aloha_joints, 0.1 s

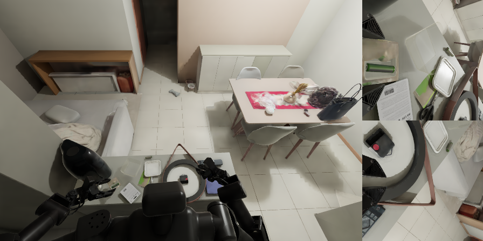R joints 14 -38 -17 -159 -12 79 45, 361 -208 133, 55 46 -69, 70 -71 9, 14. L joints -74 113 -113 -116 51 -9 -32, 298 369 55, 48 -59 -65, -77 -64 1, 74. Camera -75 -50 1149, 65 -4 -76, -4 -100 2
[-1.296, 1.973, -1.964, -2.033, 0.883, -0.157, -0.559, 0.72, 0.248, -0.655, -0.289, -2.774, -0.216, 1.383, 0.793, 0.14]

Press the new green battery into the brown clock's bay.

[-1.297, 2.016, -1.884, -2.126, 0.892, -0.080, -0.585, 0.58, 0.248, -0.655, -0.289, -2.774, -0.216, 1.383, 0.793, 0.13]
